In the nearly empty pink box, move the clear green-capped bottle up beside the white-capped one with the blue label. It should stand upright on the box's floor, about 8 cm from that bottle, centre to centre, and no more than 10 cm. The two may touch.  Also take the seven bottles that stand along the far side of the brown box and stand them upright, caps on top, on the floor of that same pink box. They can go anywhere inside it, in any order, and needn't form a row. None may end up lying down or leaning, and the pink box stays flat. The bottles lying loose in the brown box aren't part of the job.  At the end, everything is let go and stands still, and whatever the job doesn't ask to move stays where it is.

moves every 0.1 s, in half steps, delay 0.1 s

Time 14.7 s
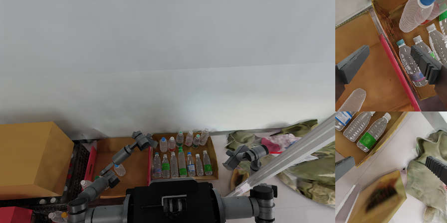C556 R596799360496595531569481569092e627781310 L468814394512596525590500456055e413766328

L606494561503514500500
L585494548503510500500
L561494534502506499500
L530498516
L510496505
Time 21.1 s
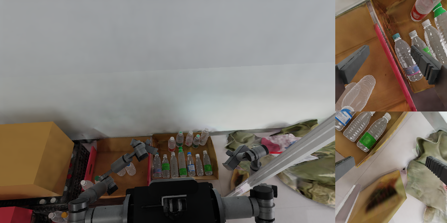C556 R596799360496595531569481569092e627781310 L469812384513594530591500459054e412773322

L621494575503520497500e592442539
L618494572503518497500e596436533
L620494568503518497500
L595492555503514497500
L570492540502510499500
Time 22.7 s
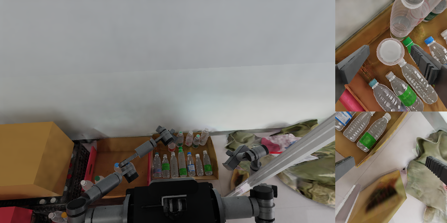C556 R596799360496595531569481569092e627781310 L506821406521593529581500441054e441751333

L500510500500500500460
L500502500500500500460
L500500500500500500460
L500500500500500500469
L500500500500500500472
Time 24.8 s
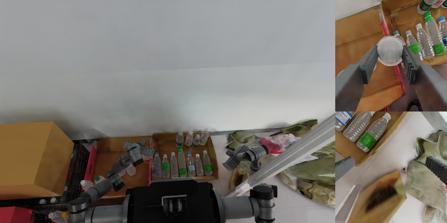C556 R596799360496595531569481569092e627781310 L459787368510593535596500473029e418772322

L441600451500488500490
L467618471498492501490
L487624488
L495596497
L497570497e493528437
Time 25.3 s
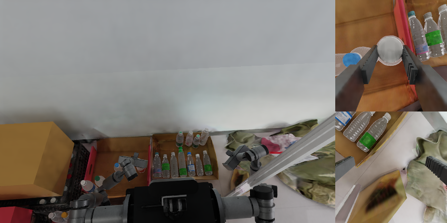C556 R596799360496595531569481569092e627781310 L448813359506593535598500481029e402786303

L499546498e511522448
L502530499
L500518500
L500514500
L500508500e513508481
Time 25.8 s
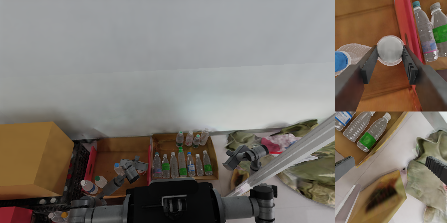C556 R596799360496595531569481569092e627781310 L448823359506593535598501481029e401790294

Le514506485
hold
hold
hold
L500500500500500500527
L500498500500500500527
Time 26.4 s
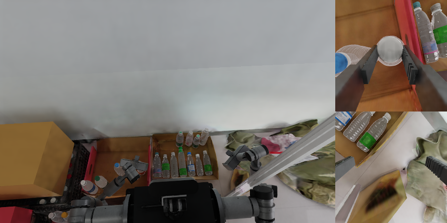C556 R596799360496595531569481569092e627781310 L448823359506593536598501481031e402790292

L500498500500500500522
L500500500500500500509e509504492
Le508504491
hold
hold
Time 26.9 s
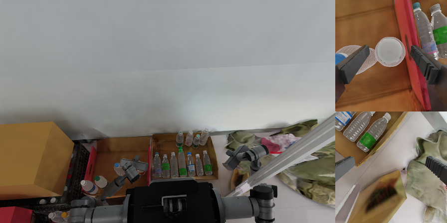C556 R596799360496595531569481569092e627781310 L448823360507593536598500481054e404790292

hold
L500474500
L500450500
L507432539502502499500
L512424575
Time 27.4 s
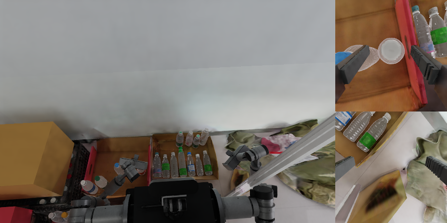C556 R596799360496595531569481569092e627781310 L448816361506593536598500481054e406789296

L517440605503504497500e537456585
L520464620504506499500e526452578
L523478623504504499500
L525480626504506499500
L547484618504510499500
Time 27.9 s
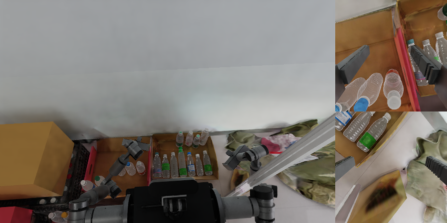C556 R596799360496595531569481569092e627781310 L453806389508592537597500477054e413777317

L566486609506512498500
L592490584507518496500
L609492564510520496500
L624498538510522496500
L629502520509524495500
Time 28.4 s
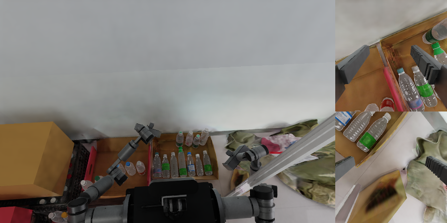C556 R596799360496595531569481569092e627781310 L475804412516590541593500463054e423764329

L631502510510524494500
L630504509510522494500
L628504507509522495500e553460509
L626502507509522495500e553450512
L599498507506518495500
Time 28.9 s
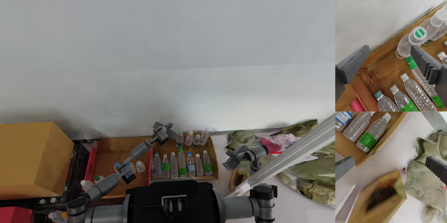C556 R596799360496595531569481569092e627781310 L509806415529585544583500444054e437756331

L572498504505514496500
L537498503503508497500
L511498498
hold
hold
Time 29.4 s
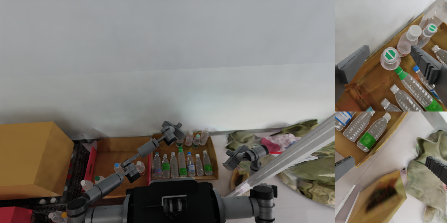C556 R596799360496595531569481569092e627781310 L522805415536583544578500437054e444749332

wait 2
L501524502
L503550503502498499500
L503554503
L503548503502500499500
L501534502
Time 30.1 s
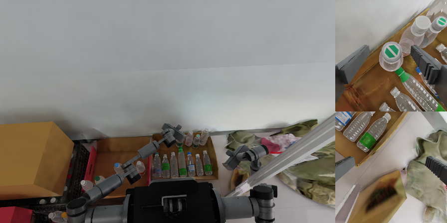C556 R596799360496595531569481569092e627781310 L521814416536582544579499438054e445751331

L501526502
L501512502503500500460
L502502499502500499460
L502500499500500500460
L500500500500500500469
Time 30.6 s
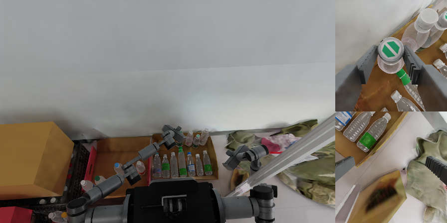C556 R596799360496595531569481569092e627781310 L522818417536581546578500438030e445753330

L500500500500500500472
L500500500500500500472
L502474499500500500472
L500446500
L487412501
L480384496
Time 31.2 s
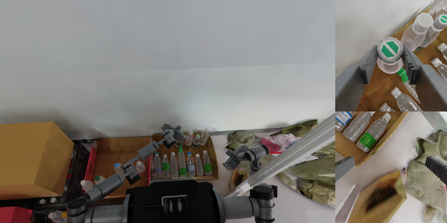C556 R596799360496595531569481569092e627781310 L521811416535582545579500438029e443752331

L447388491500496500490
L422400486500494500490
L396428482500494500490
L384446476502492499490
L377468475500492500490
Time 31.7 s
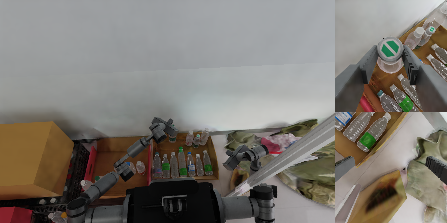C556 R596799360496595531569481569092e627781310 L503786412534582546581499441029e431755334

L371480474501492502490e407530496
L370488473500492500490e403530489
L369494474500492500490
L370500473500492500490
L370502473500492500490
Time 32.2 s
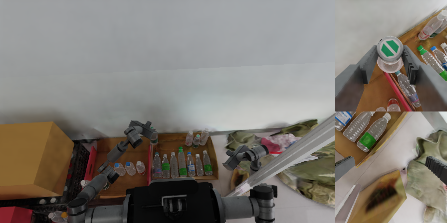C556 R596799360496595531569481569092e627781310 L465781404530582549586499448029e405764329

L370502473500490500490
L370502473501490502490
L369504471501492502490
L369504471500492500490
L370510473500492500490
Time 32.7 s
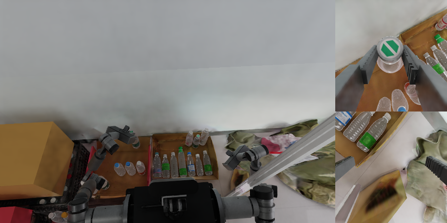C556 R596799360496595531569481569092e627781310 L435782397527581551589499454029e386770319

L372514471500492500490
L374528472500490500490
L376538473500492500490e428508414
L385560475500492500490e441512405
L397578476500492500490
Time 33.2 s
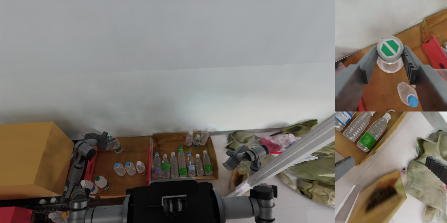C556 R596799360496595531569481569092e627781310 L401789391523581554592500461029e368773301

L425598481
L453612485499496498490
L478592493
L495570497
L500546500
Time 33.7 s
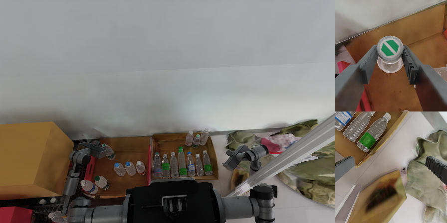C556 R596799360496595531569481569092e627781310 L387813387521581554594500465029e366779282

L500530500
L498518501
L500514500
L501506502
hold
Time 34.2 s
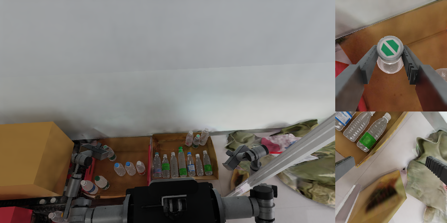C556 R596799360496595531569481569092e627781310 L387819387521581555594499465029e368781279

hold
hold
L497500500500500500527
L500498500500500500527
L500500500500500500522
L500500500500500500509
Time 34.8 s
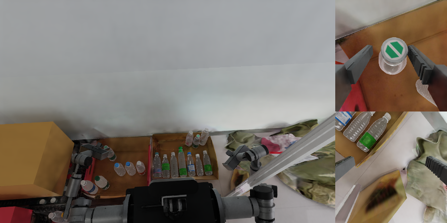C556 R596799360496595531569481569092e627781310 L387819388521581555594500465050e368781279

hold
hold
L500472500
L500446500
L524418509503502500500
L550400515503504500500
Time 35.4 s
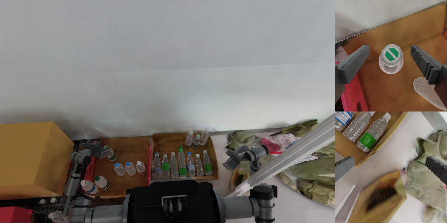C556 R596799360496595531569481569092e627781310 L388811388521581555594499465055e367779283

L585416527507508499500
L608440536509510498500
L621460538507510496500
L623468541509508498500
L626472541510508496500
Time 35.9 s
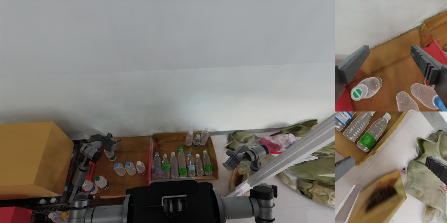C556 R596799360496595531569481569092e627781310 L413794395527577558591500458055e374778299

L625474540509510495500
L625474540507510496500
L628474540507510496500
L628474540509510495500
L626474538509510495500
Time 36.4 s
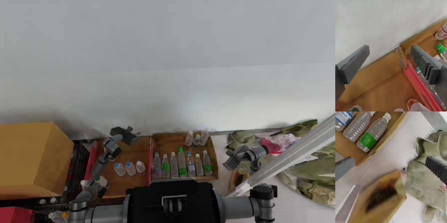C556 R596799360496595531569481569092e627781310 L446788406534572560587500451055e392777313

L626474538509510495500
L628474537509510495500
L630482530507508496500e564476534
L633488525506508495500e563478527
L632500515509510495500
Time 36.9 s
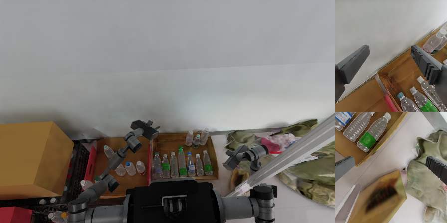C556 R596799360496595531569481569092e627781310 L480784415542566562582500443055e411773322

L633508506509510495500
L629520493506510495500
L629526486508510493500
L626542486506510495500
L621554487506508495500
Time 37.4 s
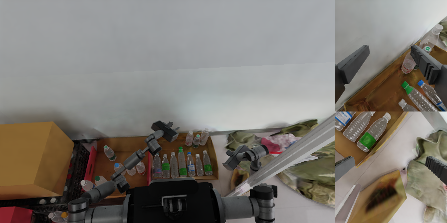C556 R596799360496595531569481569092e627781310 L515789415551560562577501436055e428771321

L605570496506506495500
L590586503505506496500
L558574508
L533558511
L515528508
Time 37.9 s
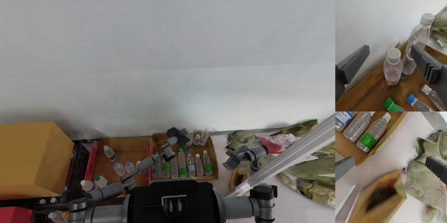C556 R596799360496595531569481569092e627781310 L537809415556556561574500433055e442769318

L504504502
hold
hold
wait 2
L500474500
L500450500
